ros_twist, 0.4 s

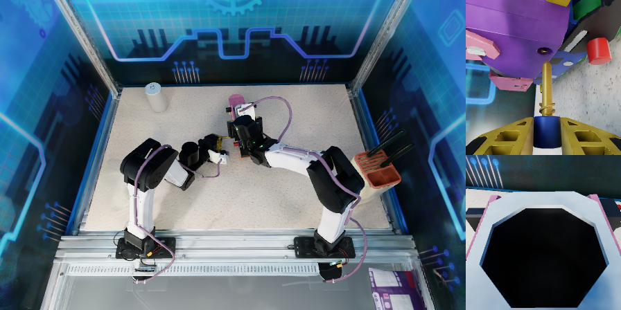R 431 -35 158, 89 14 -43, 16 -99 1, 73. L 408 61 69, 79 -58 -21, -30 -7 -95, 19. Camera -164 -8 951, 49 1 -87, 0 -100 -2

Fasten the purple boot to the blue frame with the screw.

right_twist: {linear: {x: 0.000, y: 0.000, z: 0.000}, angular: {x: 0.00, y: 0.00, z: 0.00}}
right_gripper: {position: 0.060}
left_twist: {linear: {x: 0.003, y: -0.017, z: 0.004}, angular: {x: 0.00, y: 0.00, z: 0.00}}
left_gripper: {position: 0.005}
